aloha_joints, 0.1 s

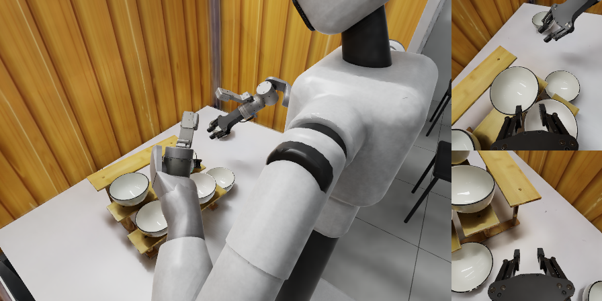R joints 2 33 -13 -108 2 33 42, 462 -121 179, 57 60 -56, 80 -58 18, 30. L joints -1 52 19 -132 -32 49 -18, 378 92 226, 52 -59 -61, -81 -57 -14, 30. Camera -71 493 734, 47 -63 -62, -80 -60 0
[-0.017, 0.914, 0.328, -2.303, -0.559, 0.854, -0.320, 0.41, 0.043, 0.583, -0.223, -1.889, 0.035, 0.577, 0.728, 0.42]

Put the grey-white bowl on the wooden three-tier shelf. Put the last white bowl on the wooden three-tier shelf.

[-0.088, 0.865, 0.465, -2.332, -0.486, 0.903, -0.300, 0.42, 0.019, 0.582, -0.171, -1.833, 0.032, 0.530, 0.727, 0.43]
